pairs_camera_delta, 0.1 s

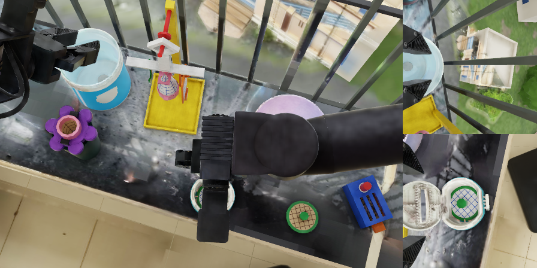R 25 56 856, 1 12 99, -100 -7 1, 89. L -209 -161 792, 30 -31 90, 88 45 -14, 39. Camera 891, 0 -29 -96

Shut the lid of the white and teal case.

R: position x=+0 y=+3 z=+5 rotation rx=+0.1 ry=+0.3 rz=-0.7 | L: grip=+1
